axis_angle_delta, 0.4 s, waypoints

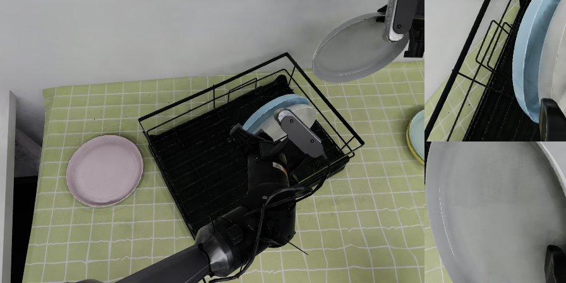R 500 -276 325, 64 23 -74, 77 -11 63, 9. L 333 -50 204, 76 -15 -63, -54 -68 -49, 15. Camera 89 66 732, 42 -4 -91, -8 -100 0

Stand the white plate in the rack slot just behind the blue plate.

right gripper: 0.0
left position: 3.1 -1.3 -2.1; rotation: -0.77 0.63 0.13 0.8; gripper: 1.4
